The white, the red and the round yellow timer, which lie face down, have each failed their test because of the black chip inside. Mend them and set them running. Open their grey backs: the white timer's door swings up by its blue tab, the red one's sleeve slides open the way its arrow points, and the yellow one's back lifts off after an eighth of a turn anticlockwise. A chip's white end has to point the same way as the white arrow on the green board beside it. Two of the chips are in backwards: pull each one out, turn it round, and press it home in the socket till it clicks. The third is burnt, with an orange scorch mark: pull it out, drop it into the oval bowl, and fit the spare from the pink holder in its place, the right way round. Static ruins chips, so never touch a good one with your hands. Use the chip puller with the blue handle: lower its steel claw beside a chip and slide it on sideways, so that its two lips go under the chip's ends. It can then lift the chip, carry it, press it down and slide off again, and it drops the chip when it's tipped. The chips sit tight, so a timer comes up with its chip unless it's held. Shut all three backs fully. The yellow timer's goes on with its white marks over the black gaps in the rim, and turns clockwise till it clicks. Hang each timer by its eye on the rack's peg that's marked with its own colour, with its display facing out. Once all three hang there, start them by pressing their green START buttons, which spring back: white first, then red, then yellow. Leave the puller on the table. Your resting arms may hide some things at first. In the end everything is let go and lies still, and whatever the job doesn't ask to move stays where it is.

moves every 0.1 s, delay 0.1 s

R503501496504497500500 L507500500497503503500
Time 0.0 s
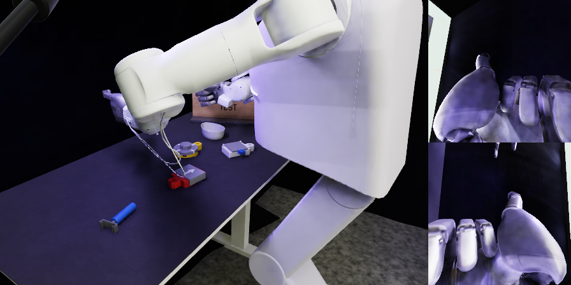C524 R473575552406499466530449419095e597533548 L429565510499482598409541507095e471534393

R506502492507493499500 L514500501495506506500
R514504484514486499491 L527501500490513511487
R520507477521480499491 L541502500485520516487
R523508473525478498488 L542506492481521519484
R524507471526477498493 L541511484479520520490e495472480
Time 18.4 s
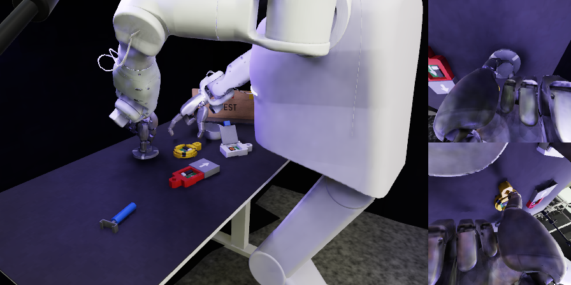C524 R475613528491594467596500473094e569525541 L441612492474597500499500600037e468507416

R500489501 L501517499
R500493501 L500510499
R500496500 L499505500
hold
L499500499500500500514
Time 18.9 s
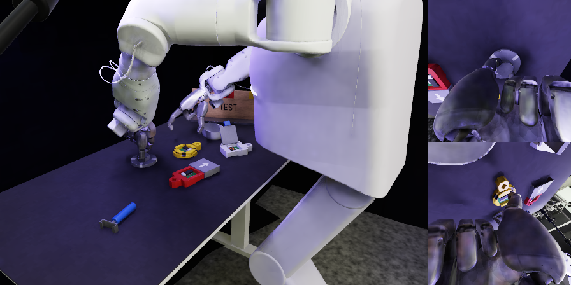C524 R475609528491594467596500473094e570522543 L440618492474597500499500600037e468511418

hold
L498499499500500500507
L498499499
L498499498500500500509
L498500498499500500509
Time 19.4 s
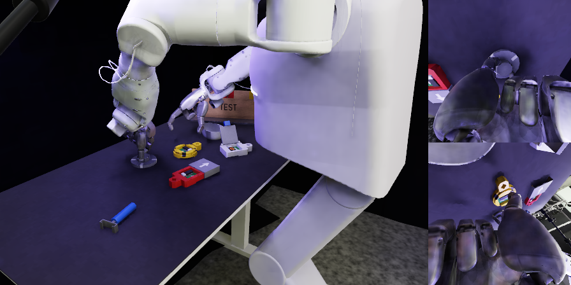C524 R475609528491594467596500473094e570522543 L439617491475597500500500600047e468511418

L499497499499500500506
L499494500
L499488499
L500483499
L499482499
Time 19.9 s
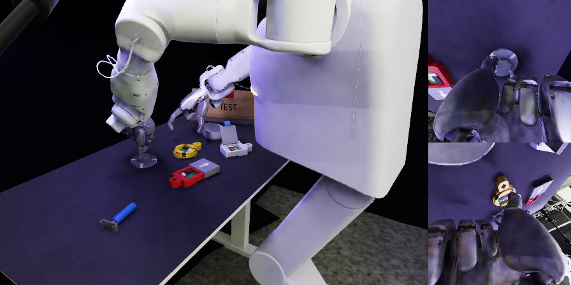C524 R475609528491594467596500473094e570522543 L439614491475597499500501600054e468509417

L499484499
L499489499
L499494499
L500498499
hold
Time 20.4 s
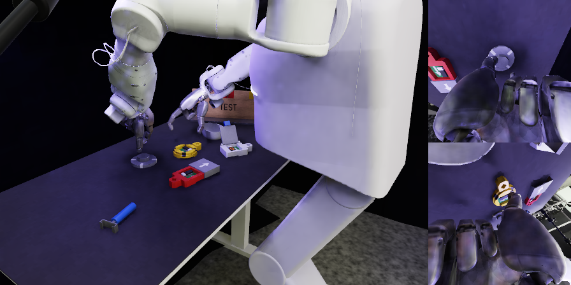C524 R475609528491594467596500473094e570522543 L439607491474597500500500600054e467504414

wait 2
L498503491503497496500
L497506484507496492500
L494512466513492483496
L492515452518489476500
L493512441509483480494
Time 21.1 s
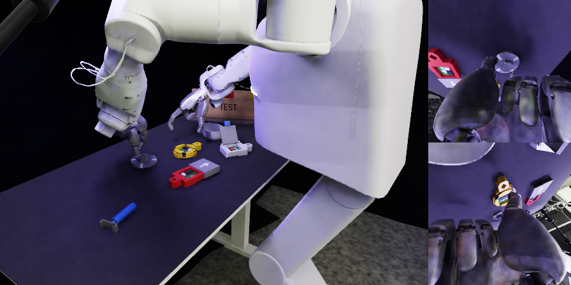C524 R475609528491594467596500473094e570522543 L437612478498599516487484598052e466507401

L498507439499480484500
L502498438490477491495
L505492436484475498500
L506488438484473503500
L507488438485471505500
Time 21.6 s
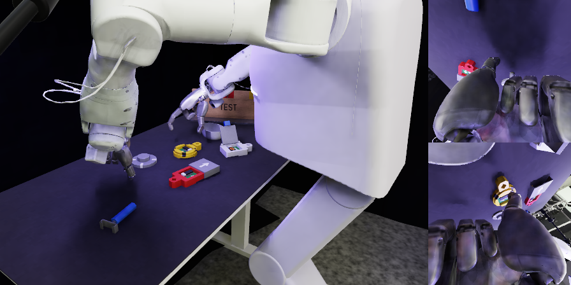C524 R475609528491594467596500473094e570522543 L439611448506600502448501586044e469505377

L507489439492470505495
L507492438499469505495
L505500448504473503500
L503505459507478502500
L501509478505489501500
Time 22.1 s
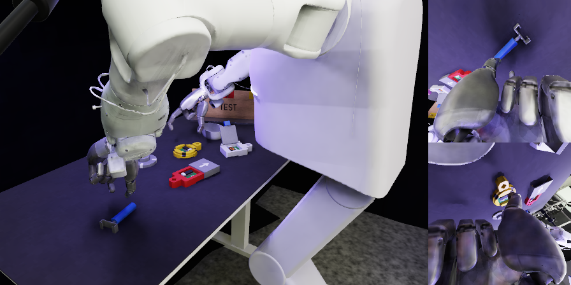C524 R475609528491594467596500473094e570522543 L442608418501600497412502548039e484506350

L500511494502497500500
L500506501
hold
hold
hold
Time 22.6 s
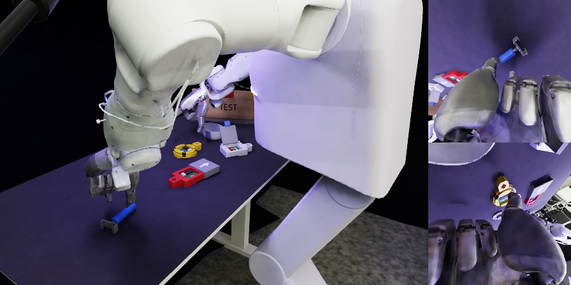C524 R475609528491594467596500473094e570522543 L442611415500600500409500542039e486507347

L500502499
L500505498
L499511496499499500500
L499515495
L500517497
L501518499
